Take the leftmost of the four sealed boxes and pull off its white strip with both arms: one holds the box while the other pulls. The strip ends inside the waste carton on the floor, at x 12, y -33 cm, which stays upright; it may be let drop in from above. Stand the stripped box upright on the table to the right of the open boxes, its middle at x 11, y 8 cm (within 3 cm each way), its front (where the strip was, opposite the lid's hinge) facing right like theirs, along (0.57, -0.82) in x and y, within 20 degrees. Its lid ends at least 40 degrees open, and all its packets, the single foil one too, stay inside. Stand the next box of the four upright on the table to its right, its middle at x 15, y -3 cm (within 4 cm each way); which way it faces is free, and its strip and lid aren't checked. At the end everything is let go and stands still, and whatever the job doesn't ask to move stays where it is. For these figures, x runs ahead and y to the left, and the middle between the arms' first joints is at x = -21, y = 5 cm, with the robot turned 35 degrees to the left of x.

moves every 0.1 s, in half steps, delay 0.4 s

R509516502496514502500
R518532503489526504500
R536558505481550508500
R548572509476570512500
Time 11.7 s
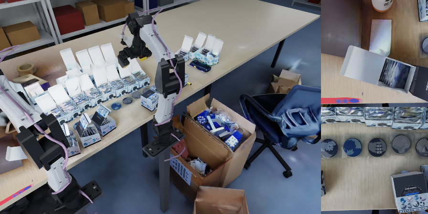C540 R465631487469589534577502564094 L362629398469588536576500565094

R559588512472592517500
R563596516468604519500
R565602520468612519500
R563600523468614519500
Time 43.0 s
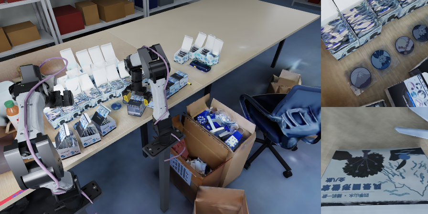C540 R466692485495599485595500470094 L392640428491573568598495517093

R504500498504498498495 L496494499
R504500498504498498495 L496494499
R504500498504498498494 L497494500
R505498496502498497494 L498494499
R505498496502498497494 L498494499
R504498495502498497494 L496494499
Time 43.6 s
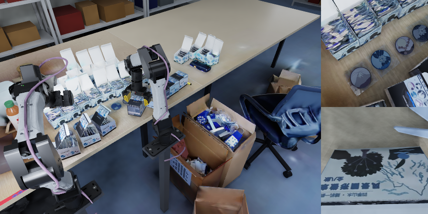C540 R466693485495599485595500470090 L392640428491573568598495517093

R502500497502498497494 L496494499
R502498497502498497494 L497494500
R502500497501498498494 L498494499
R502500497501498498494 L498494499
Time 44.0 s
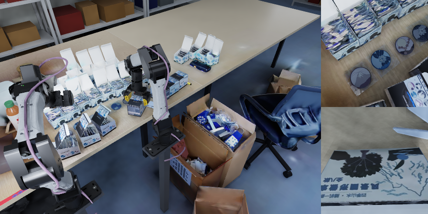C540 R466693485496599486596500470081 L392640428491573568598495517093

R502498497501498498494 L496494499
R502498494501498498494 L496494499
R504500495501498498495 L497494500
R504500495501498498495 L498494499
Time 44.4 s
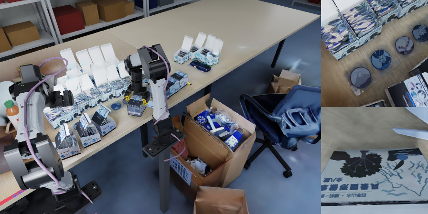C540 R466693485496599486596500471073 L392640428491573568598495517093

R500486493501498498507 L498494499
R497472490 L496494499
R481464478501512498500 L496494499
R464456468501526498500 L497494500
R442462454503550500500 L498494499
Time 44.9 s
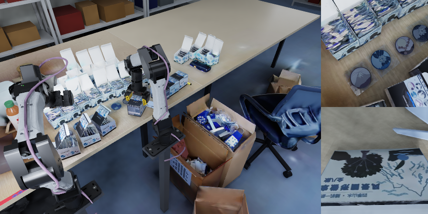C540 R466692485496599486596500471073 L392640428491573568598495517093

R430472444502568501500 L497494500
R433486446500572500500 L496494499
R442500448497568500500 L496494499
R458512463497554500500 L497494500
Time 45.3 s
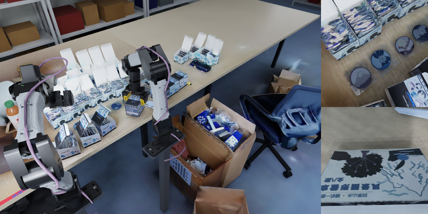C540 R462689481497599487593499464073 L392640428491573568598495517093

R468518473499538502500 L498494499
R477518485500524503500 L498494499
R482518491500514503500 L496494499
R486518495500508503500 L496494499
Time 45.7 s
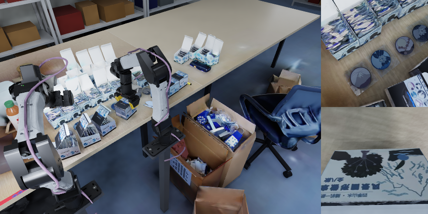C540 R452688472495599489579498439073 L392640428491573568598495517093

R491520496500506503500 L497494500
R494518495 L498494499
R494512495 L498494499
R494506495 L496494499
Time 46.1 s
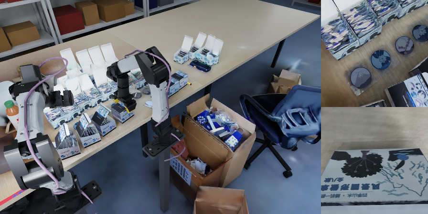C540 R450690471493599491573498432073 L392640428491573568598495517093

R495506496 L496494499
R496506495 L497494500
R496506495 L498494499
R498506493 L498494499
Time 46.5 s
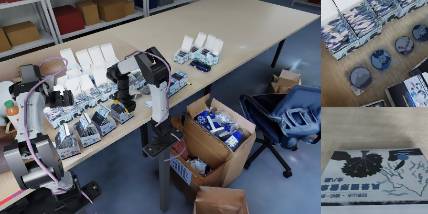C540 R450692471493599492572499430073 L392640428491573568598495517093

R498506493 L496494499
R498506493 L496494499
R498506493 L497494500
R498506493 L498494499
R499506494 L498494499
R499506494 L497494500
R500504497 L497494500
R500504497 L496494499
L496494499
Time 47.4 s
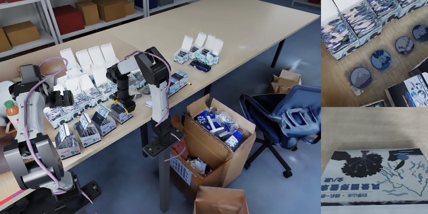C540 R449692471492599491572500430073 L392640428491573568598495517093

L497494500
L498494499
L498494499
L496494499
L496494499
L496494499
L498494499
R500502500498500499519 L498494499
R500502500498498499519 L498494499
R500500500500498500511 L498494499
L498494499
R500496503 L498494499
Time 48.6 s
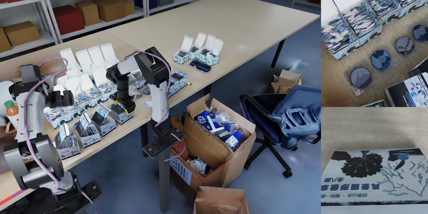C540 R449692470492599491572499430080 L392640428491573568598495517093

R500496503 L498494499
R504492505499500504500 L498494499
R505488506495500506500 L498494499
R507486508493500510500 L500496500
R510482510492498511500
R510480510492498511500
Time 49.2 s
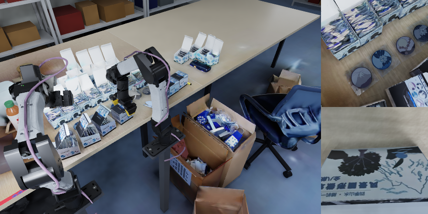C540 R449693470492599489572498430091 L392640427491573568598496518093

R509478512492496511500
R507474510492496511500
R505472514490496513500
R503472512490496513500
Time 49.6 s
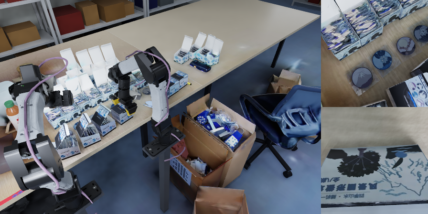C540 R450692470488598485571498430091 L392640427490573568598496518093

R504474511490496513500
R506476509490496513500
R504474511490496513500
R506474512490498513500
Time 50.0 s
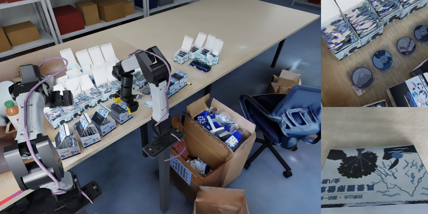C540 R450690471483596479571498430091 L392640427490573568598496518093

R506474512490498513500
R504478508494496511500
R502482507497496508500
R499484504498496506500
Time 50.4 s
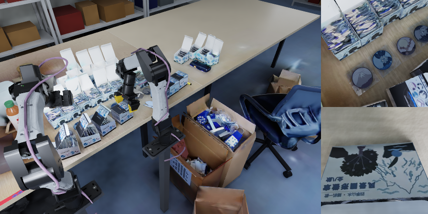C540 R451689472478594474571497430091 L392640427490573568598496518093

R501484506
R501484508
R503484510
R502486511
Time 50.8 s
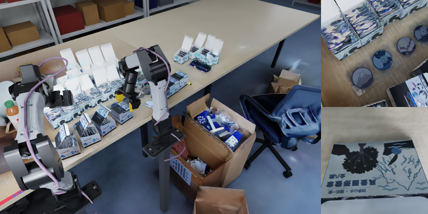C540 R451688472475592470572497431091 L392640427490573568598496518093

R502486511
R502486511
R502486511
R503486510
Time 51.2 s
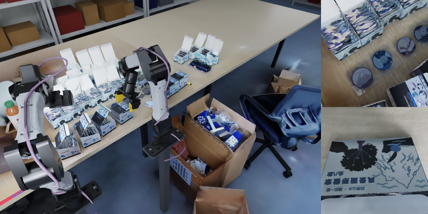C540 R451688472475592470572497431091 L392640427490573568598496518093

R501488508
R503492502
R502494501
R502494501
R500494503
R500494503
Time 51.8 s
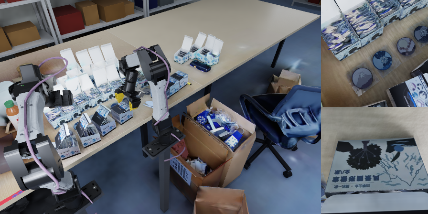C540 R452687473474592470572498431091 L392640427490573568598496518093

R500494503
R500494503
R500494503
R500496503
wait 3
R500498500502500501495
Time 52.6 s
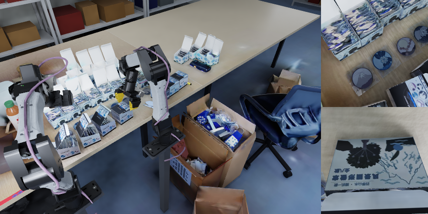C540 R452686473474592470572498431091 L392640427490573568598496518093

R500498500502500501495
R500498500500500500495
R500498500501500498495
R500498500501500498495
R500500500503500500495
R500500500501500498495
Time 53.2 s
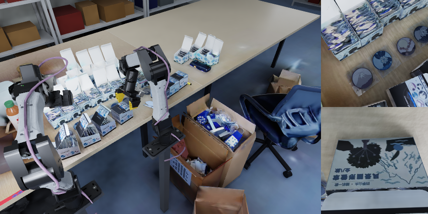C540 R452686473474592470572498431086 L392640427490573568598496518093

R500500500501500498495
R500500500501500498495
R500500500500500500495
R500500500500500500495
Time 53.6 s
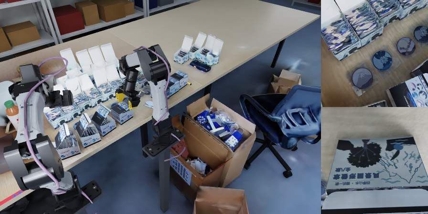C540 R452686473474592470572498431078 L392640427490573568598496518093

R500500500501500498495
R500500500501500498495
R500500500503500500495
hold
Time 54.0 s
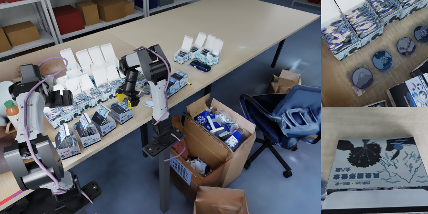C540 R452686473474592470572498431071 L392640427490573568598496518093

hold
R500500500502500501508
R502496501506500495500
R502492501512500491500
